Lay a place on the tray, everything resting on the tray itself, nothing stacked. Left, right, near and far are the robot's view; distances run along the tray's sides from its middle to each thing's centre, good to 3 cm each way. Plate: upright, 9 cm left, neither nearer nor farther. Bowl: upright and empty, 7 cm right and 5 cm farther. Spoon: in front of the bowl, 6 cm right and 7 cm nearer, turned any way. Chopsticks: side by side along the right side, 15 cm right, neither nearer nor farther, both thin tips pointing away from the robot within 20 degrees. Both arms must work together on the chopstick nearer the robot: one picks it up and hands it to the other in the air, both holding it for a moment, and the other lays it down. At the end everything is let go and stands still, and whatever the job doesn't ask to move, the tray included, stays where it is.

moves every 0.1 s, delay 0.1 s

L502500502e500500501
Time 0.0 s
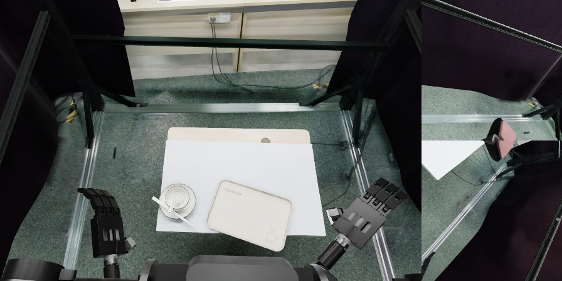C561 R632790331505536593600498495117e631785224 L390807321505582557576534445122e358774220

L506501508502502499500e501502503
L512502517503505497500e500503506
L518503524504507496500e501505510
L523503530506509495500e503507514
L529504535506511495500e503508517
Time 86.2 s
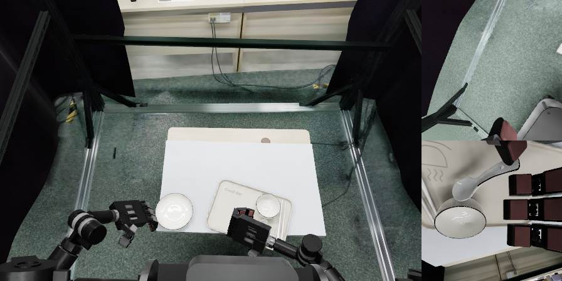C561 R535860334449586494470490595019e622788239 L408847323539563433509425435117e350776257

R506519494501501497500e499500500
R504513495e499500500
R502507498500501499500e499500500
R501503499e500500500
hold
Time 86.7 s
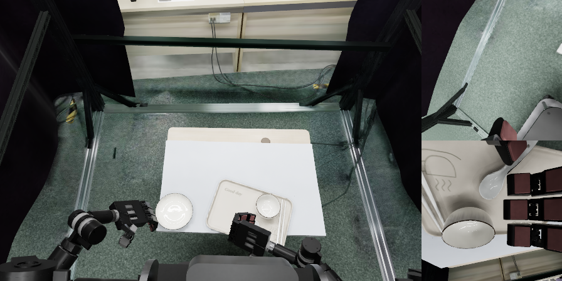C561 R538868332453588495472490595019e621788239 L408847323539563433509425435117e350776257

hold
hold
hold
R500494500500500500540
R500488500500500500540
R500492500501499500540
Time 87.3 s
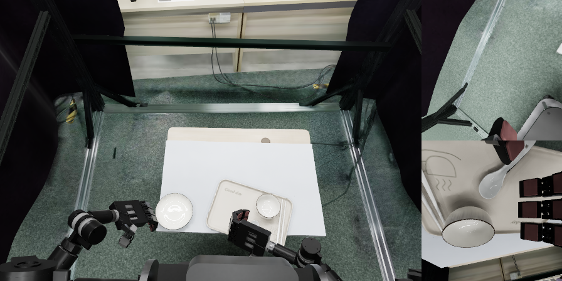C561 R538866332453588495472490595054e622788239 L408847323539563433509425435117e350776257

R500498500501499500540
R500500500500500500535
R500500500500500500520
R500500500500500500505
hold
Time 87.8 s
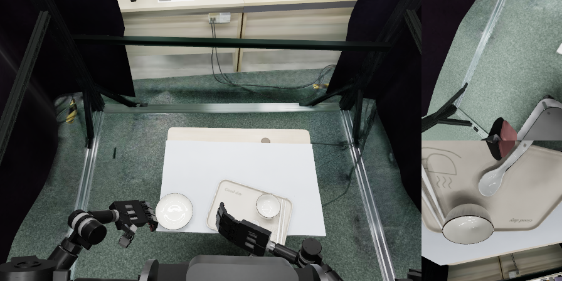C561 R538865332453588495471490595117e623788238 L408847323539563433509425435117e350776257

hold
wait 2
R499499501e500500501
R496496501499497500500e500500504
R493492502499493500500e499500507
R493489504500491499500e499500510
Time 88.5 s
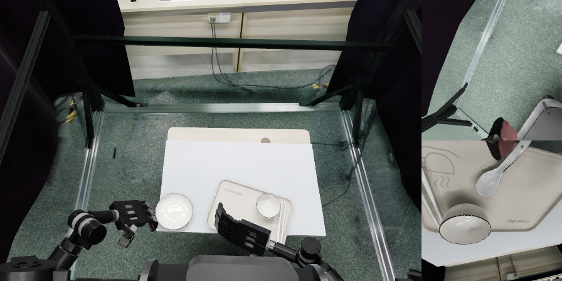C561 R536864332453588492467491594117e623788240 L408847323539563433509425435117e350776257

R494488503498490498500e499500512
R498489503497489495500e498500514
R505492504497489493500e498499516
R513494505496490490500e498499517
R521496506494492487500e498499518
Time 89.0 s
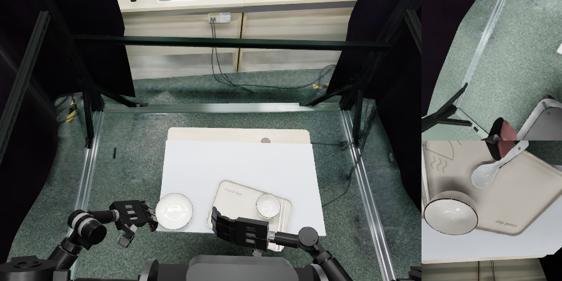C561 R537859332464591477449502586117e623787247 L408847323539563433509425435117e350776257

R528496509494495486500e498498518
R533496511495498485500e498498516
R536496512495500485500e498498515
R535494512496502486500e499498514
R531493511497503488500e499498511
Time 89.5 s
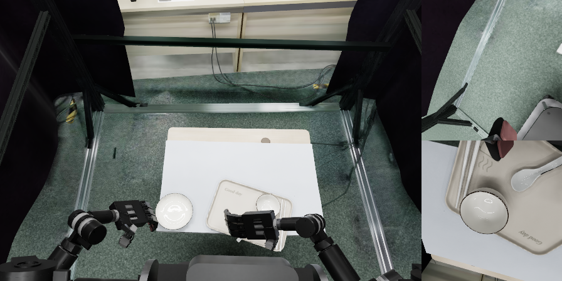C561 R554857336492592463448528581117e622787256 L408847323539563433509425435117e350776257

R524494508497502491500e499498509
R514496505499502495500e499499505
R505498503e500500501
hold
hold
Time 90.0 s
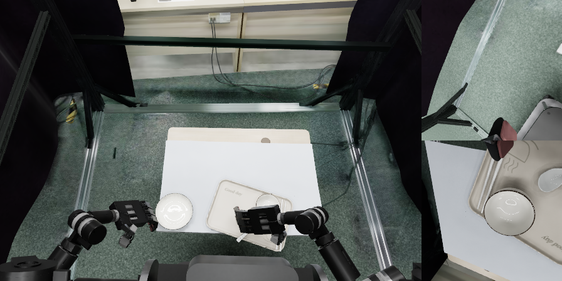C561 R563855338501591459455536582117e622786259 L408847323539563433509425435117e350776257

hold
hold
R503505499e502500500
R508514499e505500499
R510516498e505500498
R505508498e503500499
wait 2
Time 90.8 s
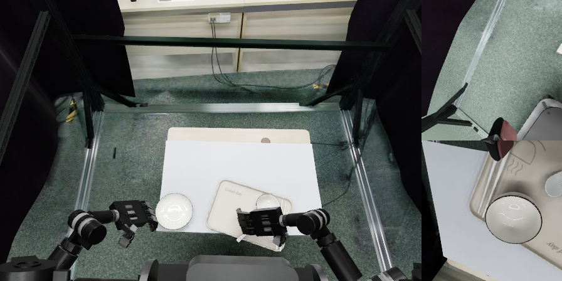C561 R566860338501591460455536582117e624786258 L408847323539563433509425435117e350776257

hold
hold
R515501498e511500497
R544501494e531499490
R549500493e534498488
R524500496e516498494
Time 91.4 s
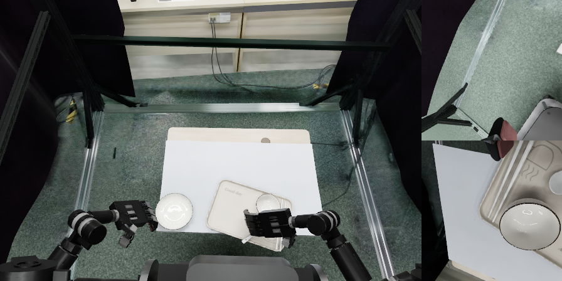C561 R577860336500591460455536581117e631786255 L408847323539563433509425435117e350776257

R504500499
hold
hold
hold
R497483496
R493466492
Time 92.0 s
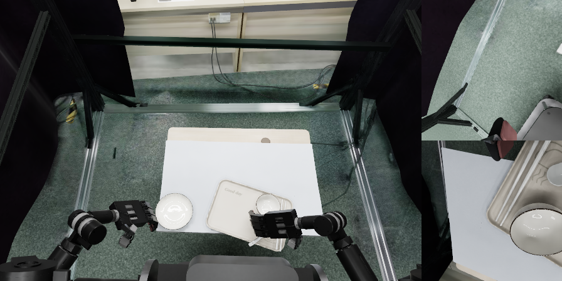C561 R580859334501591459455537582117e634786254 L408847323539563433509425435117e350776257

R496479496
R499496500
hold
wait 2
R498501499500500501500e500500499
R492503497500502503500e498501494
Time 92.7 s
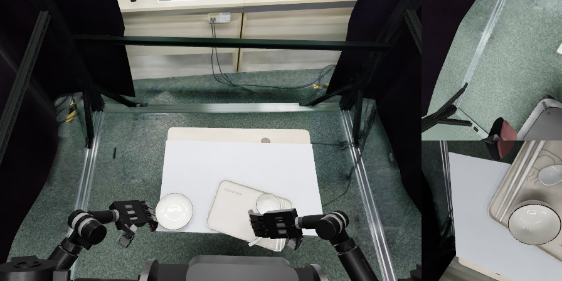C561 R579852333500591460455536582117e634786251 L408847323539563433509425435117e350776257

R485505494501504505500e495502486
R478506490502506507500e492503478
R474507487502508509500e489503472
R472508485502510510500e487502467
R473508483502512510500e486500463
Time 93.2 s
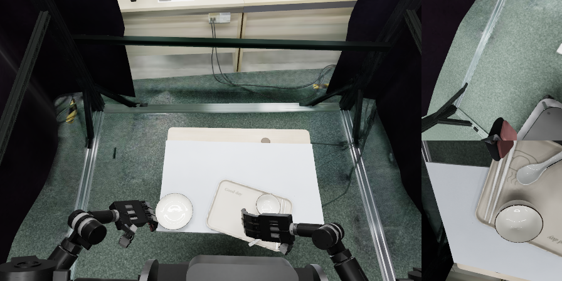C561 R568855329484592465461527588117e630787241 L408847323539563433509425435117e350776257

R475508481503514510500e485498459
R479507480502517510500e484495456
R485507478501518509500e482492455
R492507477501519507500e482489455
R500507474500521505500e482486455
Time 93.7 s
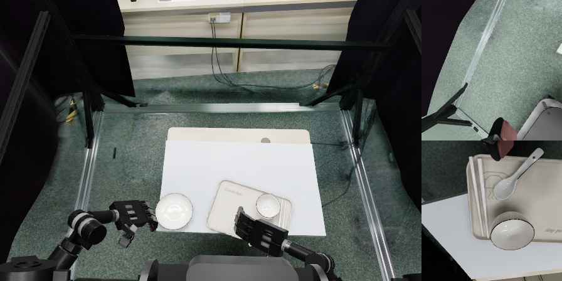C561 R557858321459589480487516598117e620784219 L408847323539563433509425435117e350776257

R506508472500521503500e482484456
R511508470499520502500e483482459
R516508469498520500500e484481463
R519507468498519499500e485480467
R519506468498516498500e487480471
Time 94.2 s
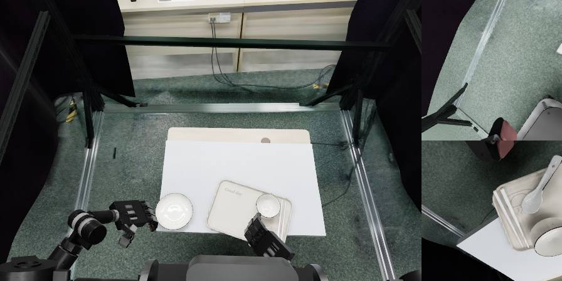C561 R563862306452588499526516595117e610775198 L408847323539563433509425435117e350776257

R519505470497515498500e488482476
R516504475497512498500e491485481
R512503481498508499500e494489487
R507501489499505499500e498494493
R503500496e497497497
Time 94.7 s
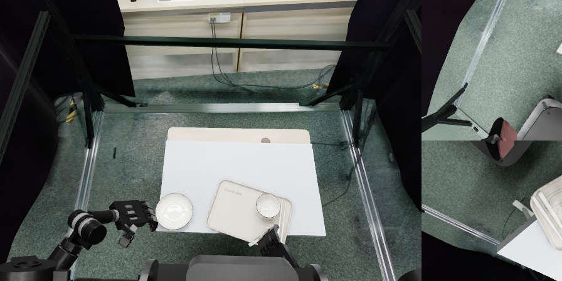C561 R571864293455589506548518586117e605767187 L408847323539563433509425435117e350776257

hold
hold
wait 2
R500501500
R500502500
R500502500
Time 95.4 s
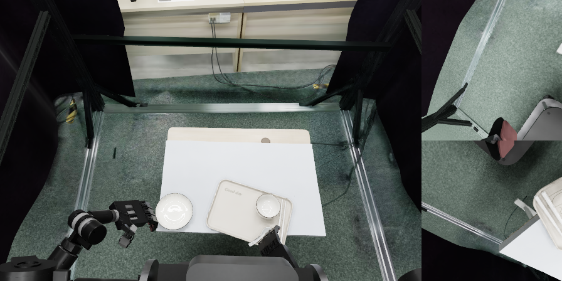C561 R571864292456590506548518586117e604767187 L408847323539563433509425435117e350776257

R500502500
R500503500
R500503500
R500502500
R500502500
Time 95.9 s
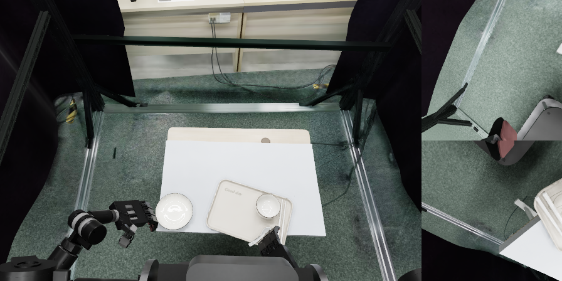C561 R571865292456590506548518586117e605768187 L408847323539563433509425435117e350776257

R500503500
R500503500
R500502500
R500502500
R500503500
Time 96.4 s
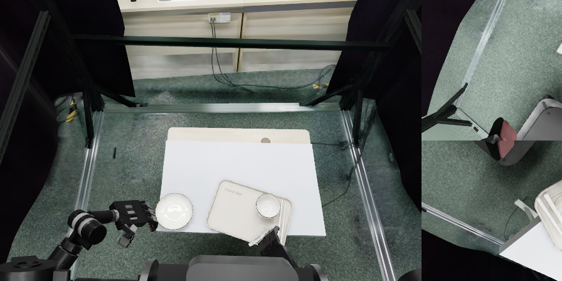C561 R571866292456590506548518586117e607768188 L408847323539563433509425435117e350776257

R500503501
R500502501
R500502500
R500503500
R500503500
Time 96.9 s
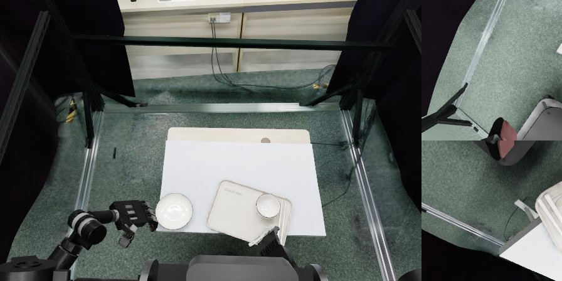C561 R571868292456590506548518586117e608769189 L408847323539563433509425435117e350776257

hold
R500501500
R500502500
R500503500
R500503501
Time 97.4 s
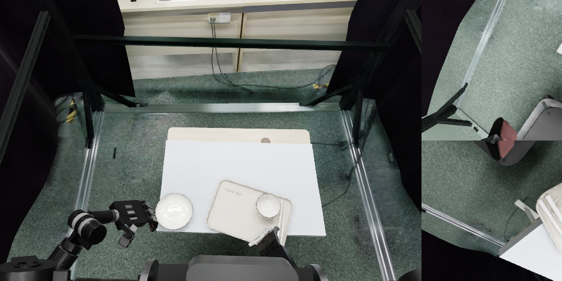C561 R571869292456590506548518586117e608770190 L408847323539563433509425435117e350776257

R500502501
R500502500
R500503500
R500503500
hold
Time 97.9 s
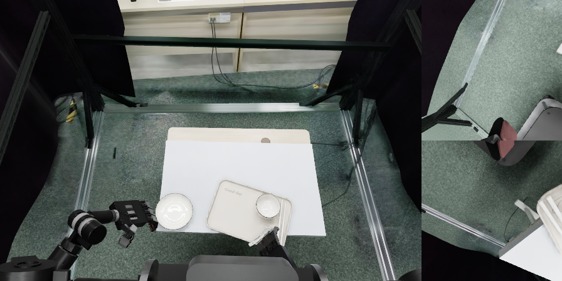C561 R571870292456590506548518586117e609771191 L408847323539563433509425435117e350776257

R500501501
R499500502
R499500503
R499501503
R500501502
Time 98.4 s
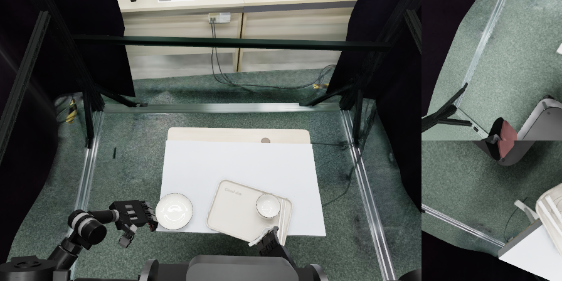C561 R571870293456590506548518586117e609771191 L408847323539563433509425435117e350776257

hold
R500500502
R499500502
R499500502
R499500503
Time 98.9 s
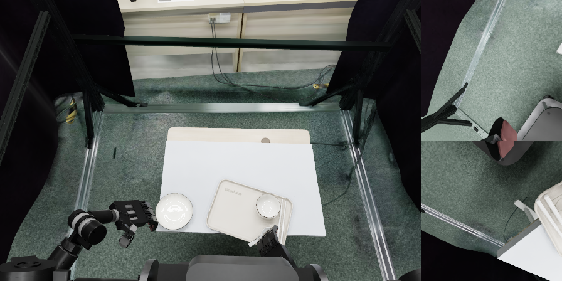C561 R571870294456590506548518586117e608771192 L408847323539563433509425435117e350776257

R500501503
R500501502
R499500502
R499500503
R499500503
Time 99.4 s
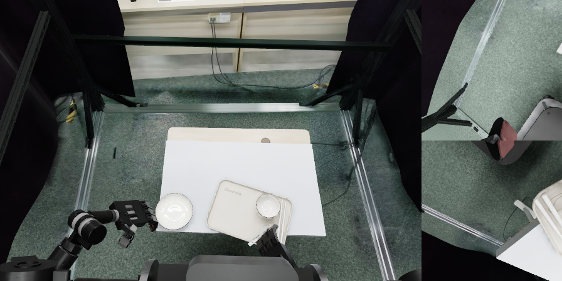C561 R571870295456590506548518586117e607772193 L408847323539563433509425435117e350776257

R500500502
R500501502
R499501503
R499500503
R500500502
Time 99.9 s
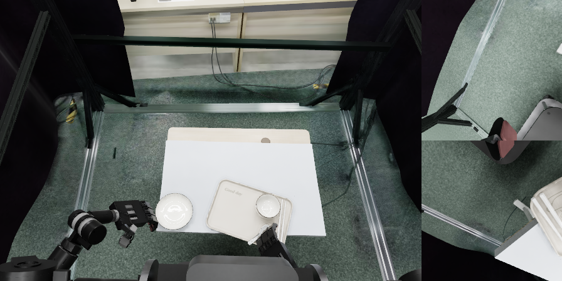C561 R570870297456590506548518586117e606772193 L408847323539563433509425435117e350776257

R500500502
R499500503
R499500503
R499500502
R499501502
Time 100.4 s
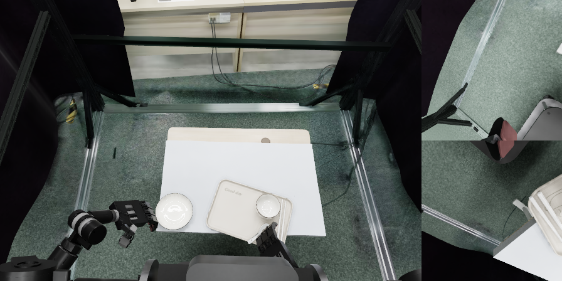C561 R570870298456590506548518586117e605772194 L408847323539563433509425435117e350776257

R500501503
R500500503
R499500502
R499500502
R500500503
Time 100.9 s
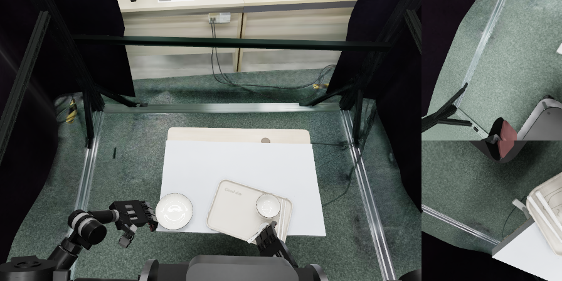C561 R570870299456590506548518586117e604772195 L408847323539563433509425435117e350776257

R500500503
R499501502
R499501502
hold
hold
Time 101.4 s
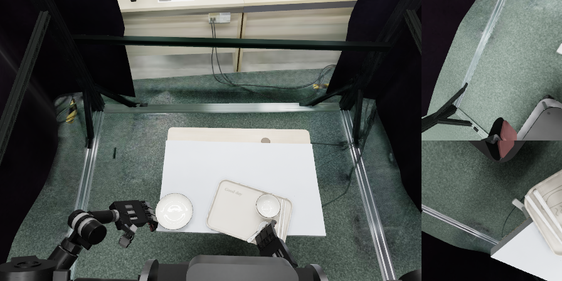C561 R570870300456590506548518586117e603772194 L408847323539563433509425435117e350776257

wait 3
R508482492
R516464484
R511479488
R503497497
hold
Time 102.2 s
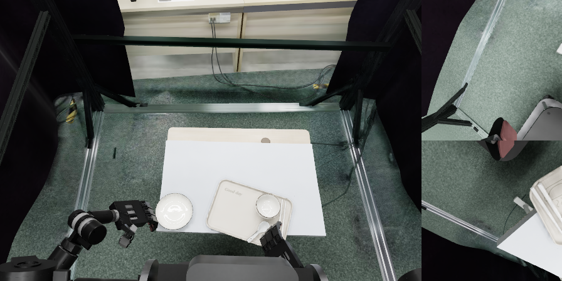C561 R573862296456590506548518586117e600766187 L408847323539563433509425435117e350776257

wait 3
R503501500500501501500e505501500
R511505503499504505500e515505503
R522508507498508509500e526509506
R532509511499512512500e536511509
R539509514499514514500e545512512
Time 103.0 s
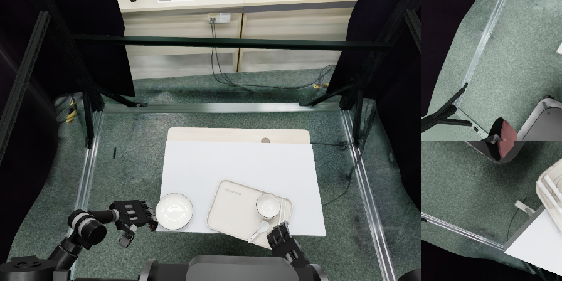C561 R580864298446584510555525580117e608768189 L408847323539563433509425435117e350776257

R541507517498514515500e546510514
R541503519498515515500e543507514
R538500519499513513500e538504513
R530498516499510510500e530502511
R519498509500505505500e516501506
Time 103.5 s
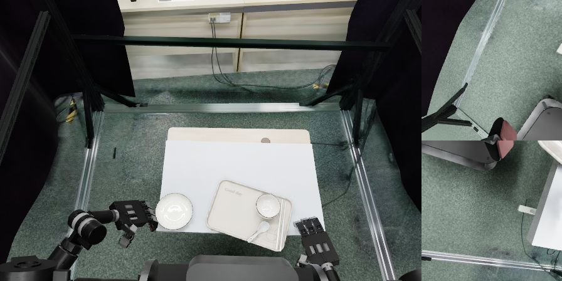C561 R601866306430566525564544563117e630773194 L408847323539563433509425435117e350776257

R507499504e506500502
hold
hold
hold
hold
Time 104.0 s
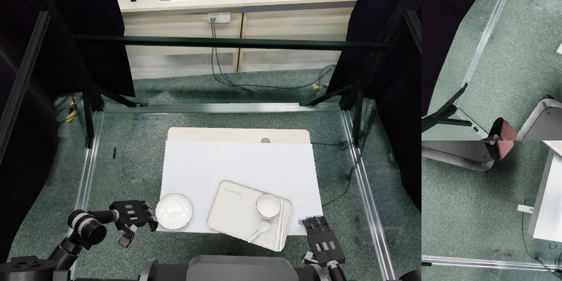C561 R604866308428564528565546561117e634773196 L408847323539563433509425435117e350776257

R495505500499501500500e495503503
R486516502e498509514
R481522506e504513523
R487516507e505510520
R495506504e502504508
hold
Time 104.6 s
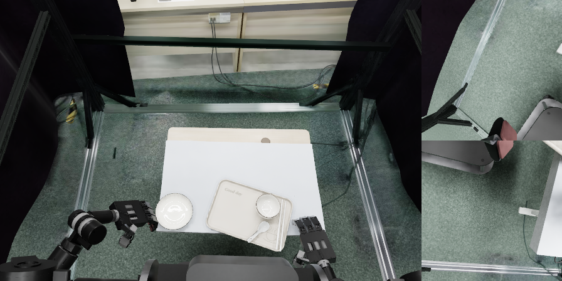C561 R598873309429564528565546560117e634777203 L408847323539563433509425435117e351776257

hold
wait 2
L503503498500498500500e503502497
L510511494500494500500e511506489
L517517488500490500500e520510480
L521518484499488500500e525511474
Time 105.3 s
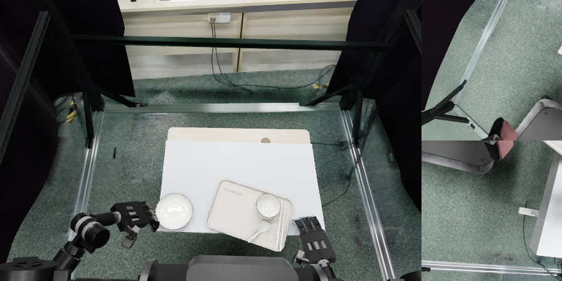C561 R598874310429564528565546560117e634777203 L411850322544563436513425435117e353777254

L521516484499489500500e523509476
L514510489500493500500e515505483
L505504495e505501492
hold
hold
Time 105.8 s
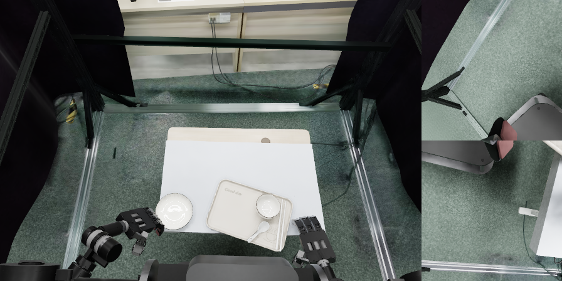C561 R598874310429564528565546560117e634777203 L418855316552563442522424438117e362781246

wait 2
L509500508e507503507
L526500523e523510523
L529499526e526510525
L515499513e512504512
L503500502
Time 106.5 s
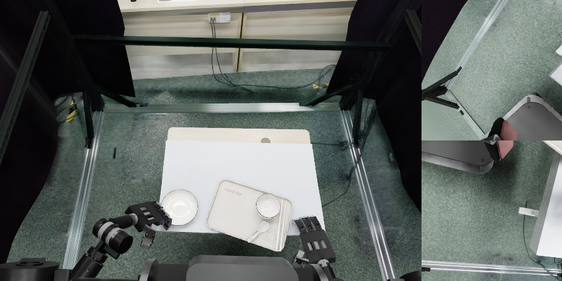C561 R598874310429564528565546560117e634777203 L426855323552563442522424438117e369784253

hold
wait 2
L509500508e508502508
L526500523e524506523
L529499526e526505526
L515499513e512502512
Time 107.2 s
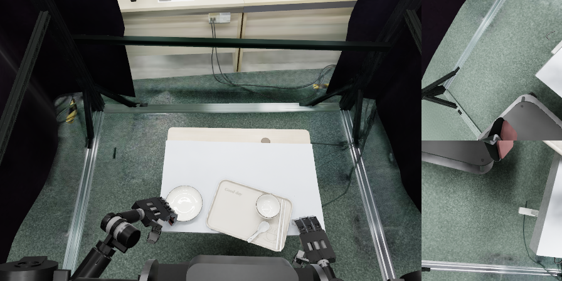C561 R598874310429564528565546560117e634777203 L434856329552563442522424438117e375785258

L503499503
hold
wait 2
L491482513
L483465526
L480460532
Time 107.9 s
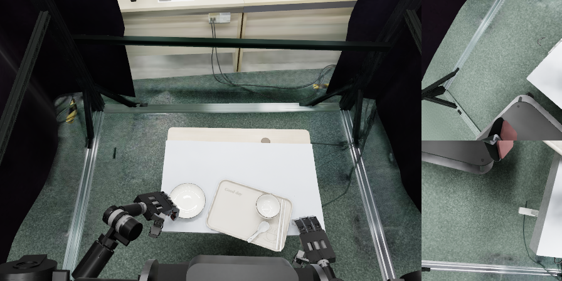C561 R598874310429564528565546560117e634777203 L433850335552562442522424439117e376785264

L480459532
L489477519
L498495506
hold
hold
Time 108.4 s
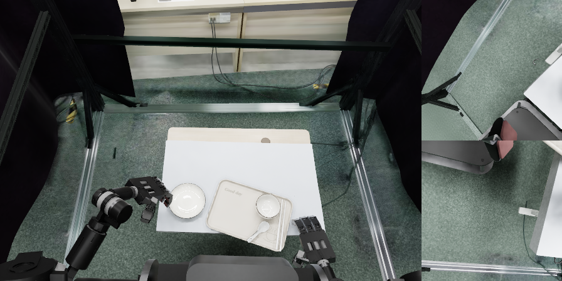C561 R598874310429564528565546560117e634777203 L428837345552563442522425438117e373782275

hold
L499501500500502500500e499500501
L498505502499505501500e500498507
L496509505498509503500e501496515
L494512508498514504500e502494523
L492512511497517505500e503492528
L490511513497519505500e503489532
